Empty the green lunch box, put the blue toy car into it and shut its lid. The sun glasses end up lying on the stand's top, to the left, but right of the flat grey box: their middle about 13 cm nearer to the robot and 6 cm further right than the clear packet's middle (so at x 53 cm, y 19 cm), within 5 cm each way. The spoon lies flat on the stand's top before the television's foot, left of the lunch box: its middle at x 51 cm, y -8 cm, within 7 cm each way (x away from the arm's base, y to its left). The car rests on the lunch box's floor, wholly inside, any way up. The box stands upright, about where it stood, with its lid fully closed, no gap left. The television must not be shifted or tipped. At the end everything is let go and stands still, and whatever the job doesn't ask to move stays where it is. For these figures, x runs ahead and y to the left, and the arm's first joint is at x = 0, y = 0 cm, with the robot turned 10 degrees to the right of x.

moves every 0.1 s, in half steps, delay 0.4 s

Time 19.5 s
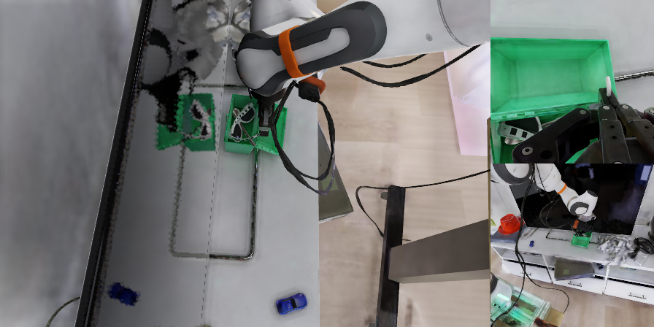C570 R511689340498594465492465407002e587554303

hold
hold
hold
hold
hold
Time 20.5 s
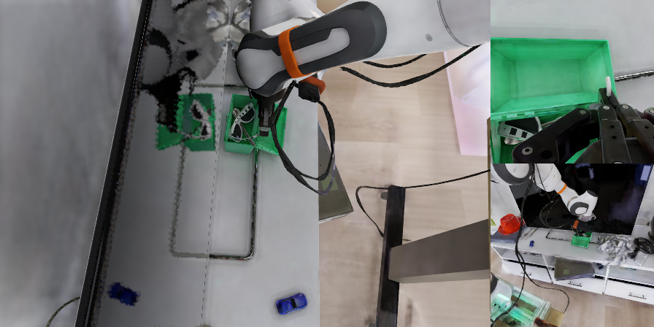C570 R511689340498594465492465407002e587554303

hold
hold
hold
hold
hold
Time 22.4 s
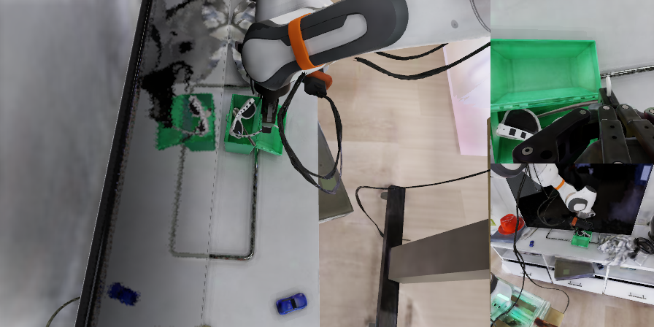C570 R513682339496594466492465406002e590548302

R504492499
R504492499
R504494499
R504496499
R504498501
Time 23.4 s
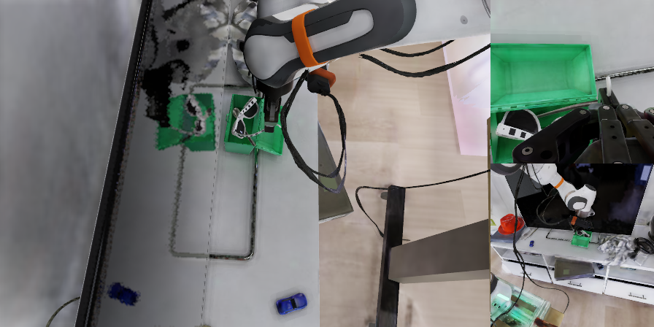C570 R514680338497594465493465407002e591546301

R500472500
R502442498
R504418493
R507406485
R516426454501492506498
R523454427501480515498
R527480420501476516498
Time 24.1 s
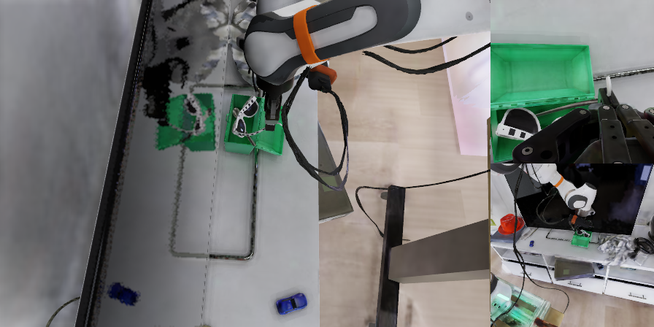C570 R514677338498594465493465407002e592545300

R526498411502472521498
R523504409501472525498
R521506406501472527498
R518502404498472528498
R518500404500470529498
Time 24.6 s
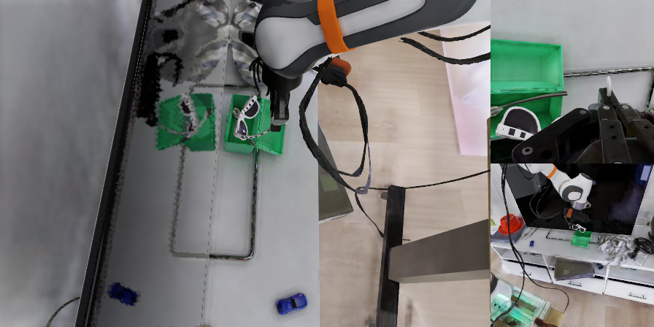C570 R517665330497593464502464407002e598535296

R517498406500472531498
R517500406500472531498
R519502406500472531498
R518504412500472529498
R518506414500472529498
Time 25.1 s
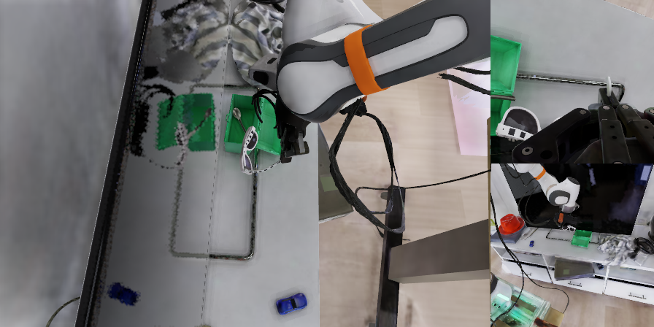C570 R521667312494592462525464410002e602529291

R518510414502472529498
R515512417502472529498
R515516419502474529498
R514518421501474527498
R513520425501476525498
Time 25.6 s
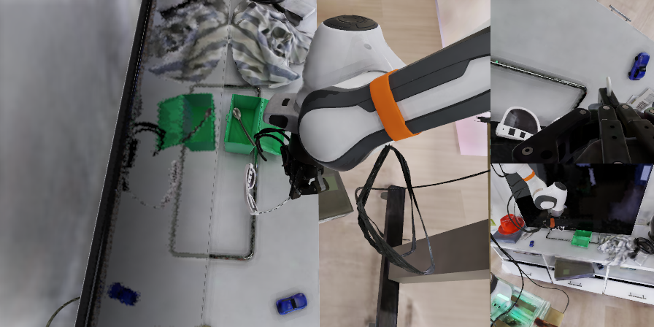C570 R525668294490590458547467418002e606524287

R513524427501478525498
R511530427501480525498
R509536428501480523498
R507544428504480521498
R504552429502480521498
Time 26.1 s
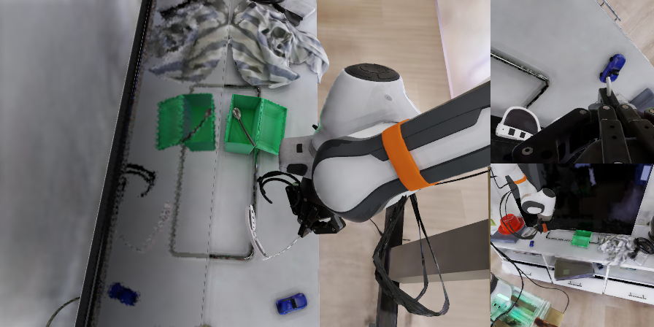C570 R530672274486588454567474430002e606524284

R502558429502480521498
R499548455503488517498
R497550454503488517498
R494550450501486516498
R492554437500484518498
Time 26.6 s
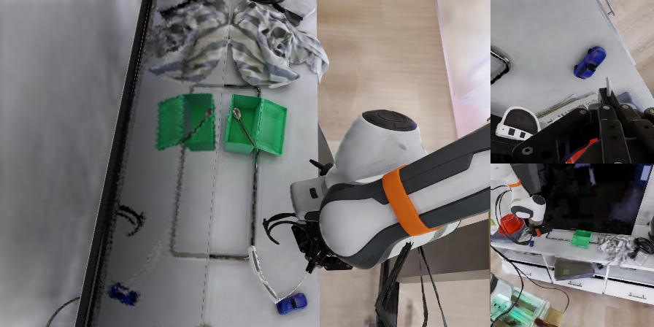C570 R533677259484586451578481440002e604525282

R489546455501488515498
R488552451501488516498
R488556451501486516498
R488558449500486518498
R489548465502490513498
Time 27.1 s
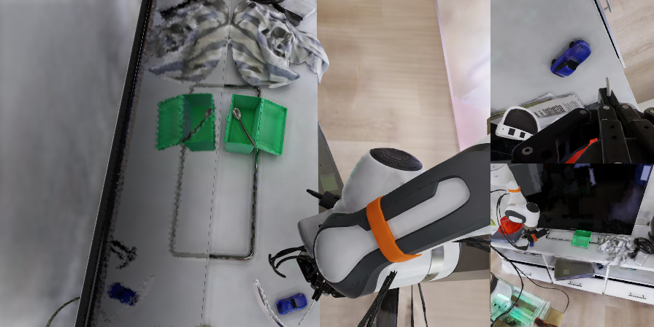C570 R536685246483584448587488452002e598530283

R486552477504496509498
R485552485505502505498
R486552487505504503498
R488546489e466538485
R489544494e470534477
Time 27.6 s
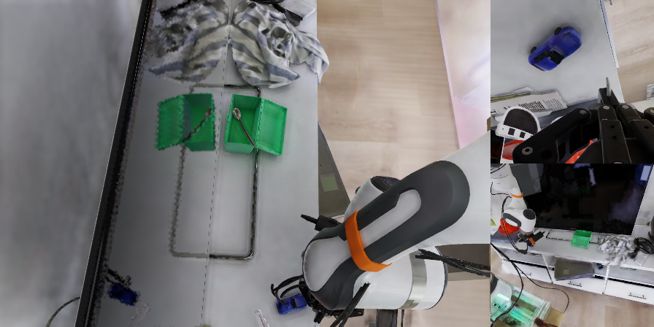C570 R537691237482581445592494461002e592537284

R490540500506502501498
R490536500
R490536500
R489536502e479524473
R489538502e478524467
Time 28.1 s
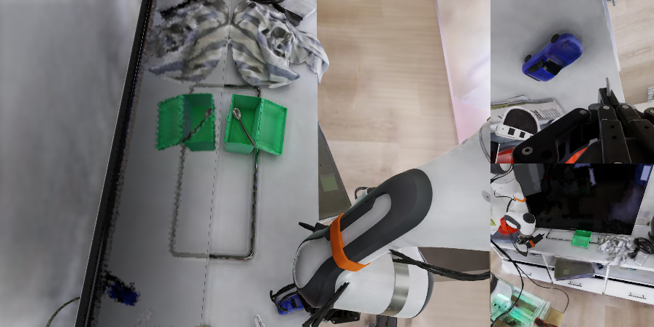C570 R537697235481582446592495461002e588542283

R490532500
R490524498
R490518498
R489516502
R493514503
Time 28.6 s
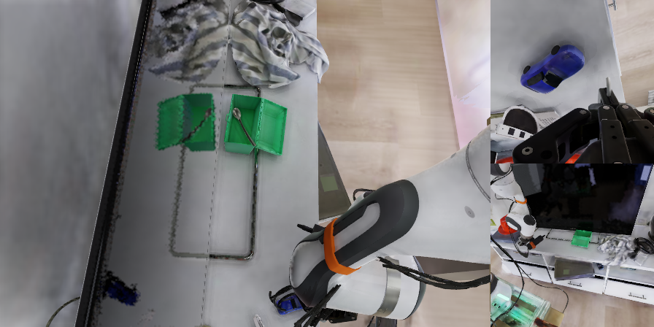C570 R536701235481582446592495461002e586544280

R495512503
R498508502
hold
hold
hold
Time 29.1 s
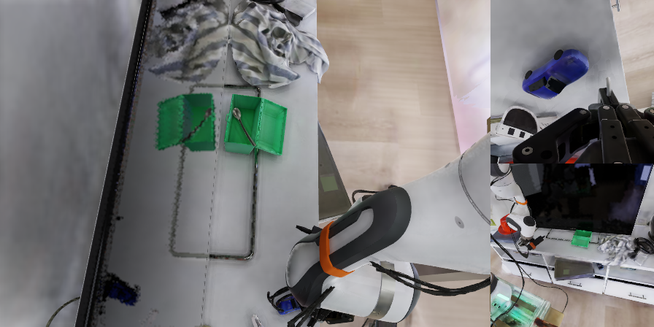C570 R535703235480582447591496459002e584545278

hold
hold
hold
hold
hold
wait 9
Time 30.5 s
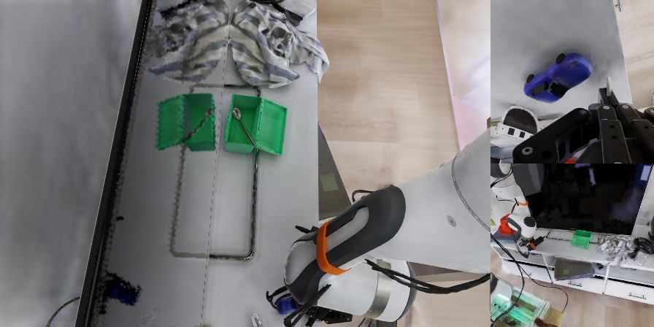C570 R535704235479582447591496459002e584546278

hold
hold
R502498500500500500518
R502498498500500500518
R502498498500500500517
R500498498500500500508
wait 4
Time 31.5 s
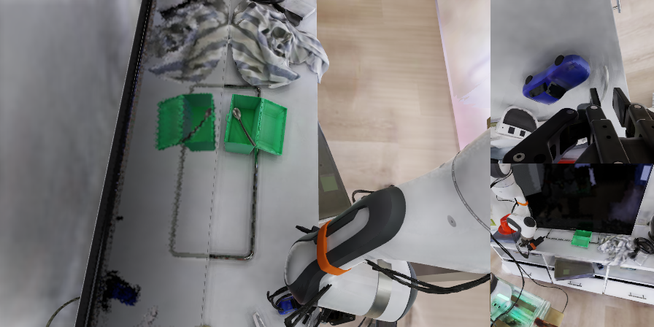C570 R535704235480582447591496459020e584546278

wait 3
R503464513499510496500
R507432526499520494500
R508414542498532489500
R505406554495546483500e569412494
R500420567492560478500e562426496
R495438575489568473500
R490456578487572473500
R485470583488574471500
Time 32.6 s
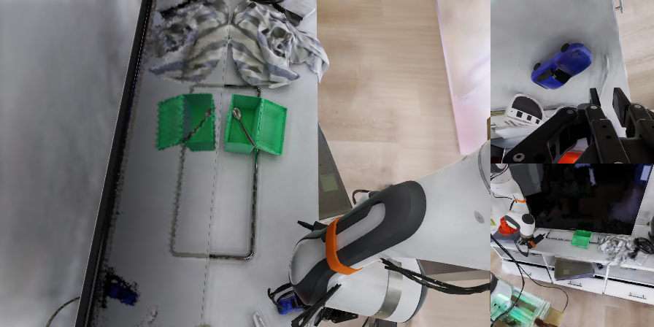C570 R535696239477583450590498456020e589540278

R482478586488574471500
R478480585488576471500
R476480585487574473500
R476480585487574473500
R473478584487574473500
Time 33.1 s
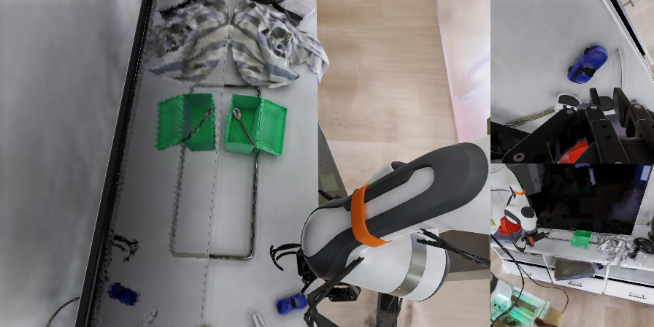C570 R532687251470585457574491433020e596531279

R472480586487574473500
R470480586487574475500
R468480585487574475500
R468482585486574477500
R466482585488574477500
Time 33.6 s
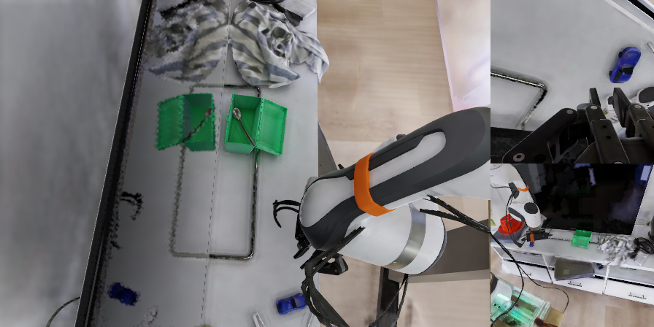C570 R529683267467588466545483412020e599529281

R468484585488576477500
R468486585489576475500
R468490585489576475500
R467492583488574477500
R467496581488574477500
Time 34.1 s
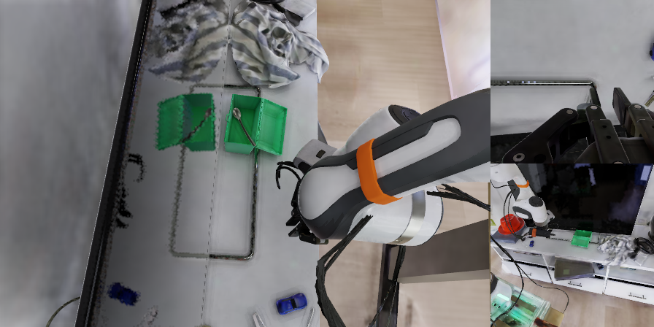C570 R524679282466591476511478403020e601527282

R469498581486574477500
R470504586486574477500
R469512590486574477500
R477520565488560481500
R476528569488558479500
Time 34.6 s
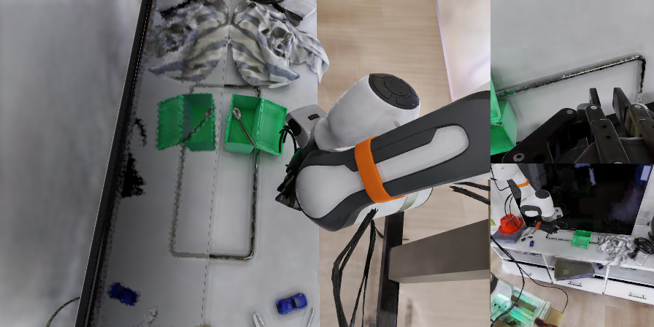C570 R518675301469594488471479407020e600527280

R475532574488560477500
R479532565490554480500
R476534575492556480500
R475536581492558478500
R479536573492554478500
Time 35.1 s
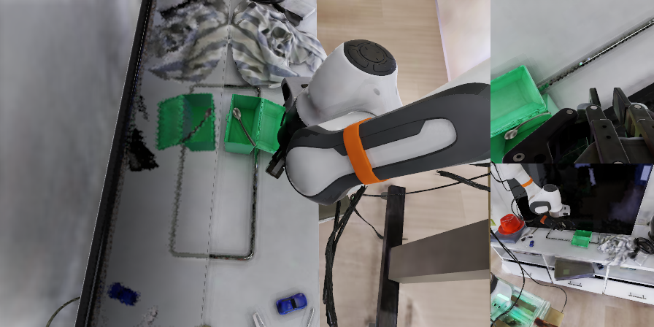C570 R514673314473596492445478419020e598530278

R475536581494556478500
R477538581494556478500
R478536579494554478500
R486534560496544481500
R489532553498540481500
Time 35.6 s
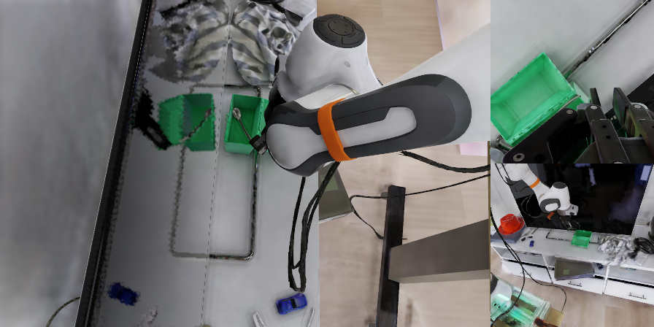C570 R510675327478597495428481434020e592535278

R493532545497538483500
R493528544497538483500
R496526540497536483500
R499526536497534483500
R499524535497534483500
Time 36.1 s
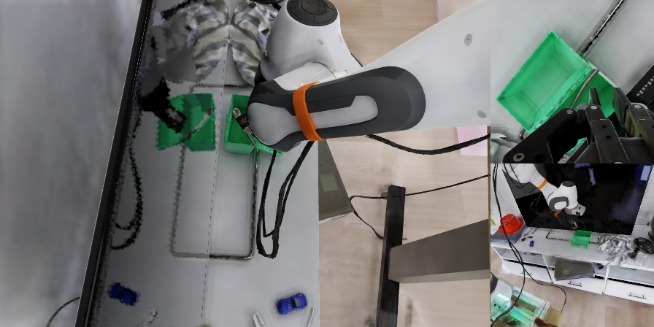C570 R506677337482598497417483446020e587541279

R501524533497532485500
R503524533497532485500e481534514
R504524531497532485500
R507524526497530485500
R508522522497526487500
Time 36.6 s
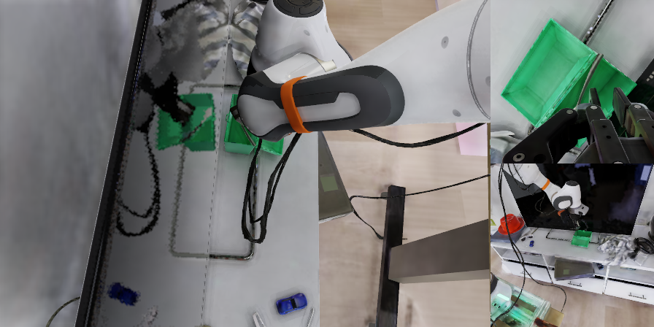C570 R504678342485599498413485453020e585545280

R511520518497524487500
R511520517497524487500
R513518515497524487500
R513518515497524487500
R509518514498522489500
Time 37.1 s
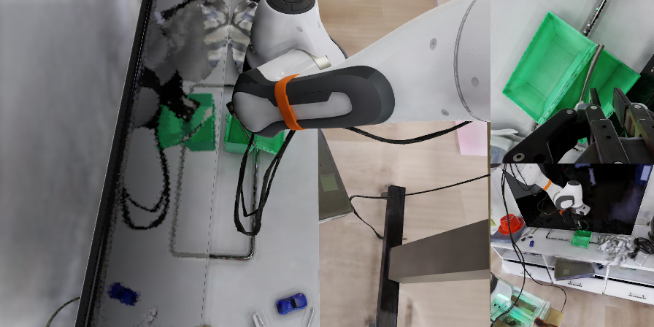C570 R503678344486599498411486456020e584547280

R506514511499522494500
R501508506499520496500
R500502500498518500500
R498496498498514500500
R498494498498510502500
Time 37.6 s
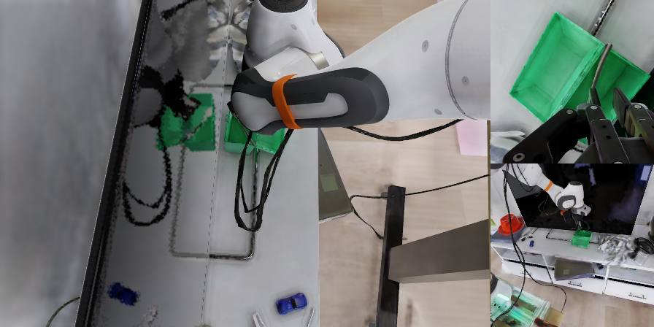C570 R505681345490600498409491459020e583549281

R500494498
R502496498
R503496496
R501496496
R501496494
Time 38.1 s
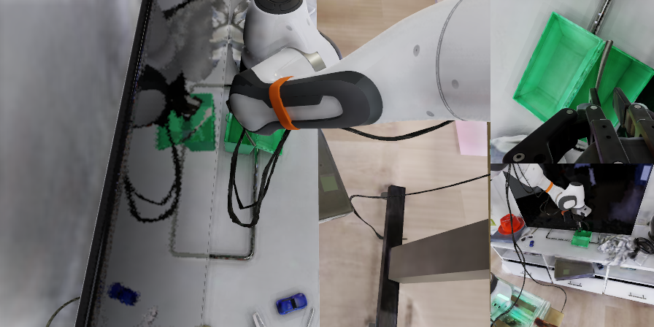C570 R504681346491600498406491466020e582550281

R501496494
R501496494
R501496494
R501498494
R503498495
R503500495
R503500495
R501502496
hold
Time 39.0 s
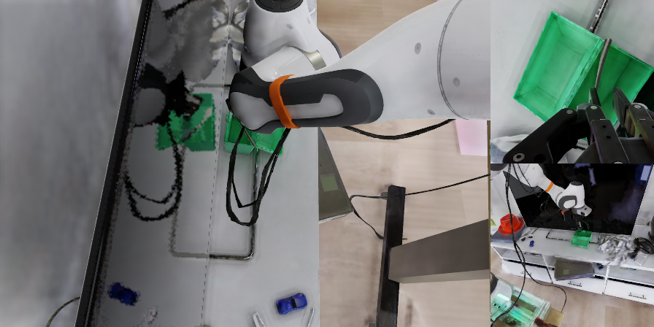C570 R504681346491600498406491466020e582550282

hold
hold
hold
hold
R490520500500498498500
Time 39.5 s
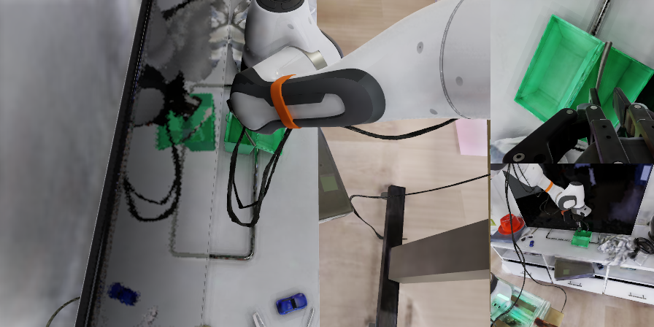C570 R505681345491600498406491466020e582550282

R480538498501498496500
R474554499501498494500
R469568504502500492500
R471574510501500494500
R474574515503502495500
R478558516
R480550516
R479542514
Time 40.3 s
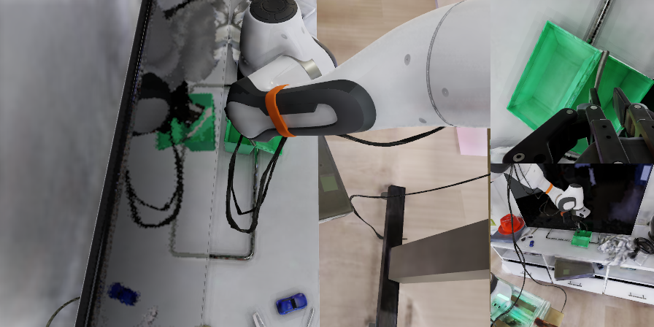C570 R503685343492600497407492465020e581552282

R481540512
R483542513
R485542511
R485540511
R487538512
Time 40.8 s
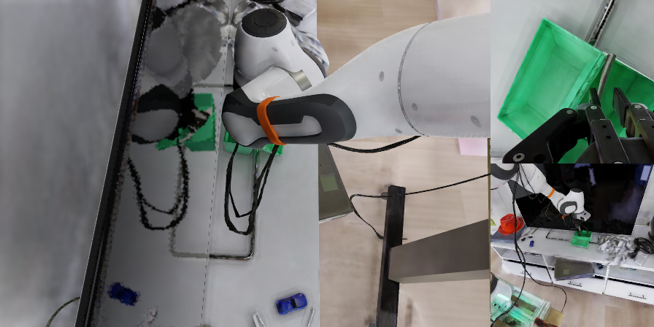C570 R502692343494600497407493464020e578558283

R487534512
R485528513504504501500
R483522515506504501500
R483520515505504503500
R483518515506504501500
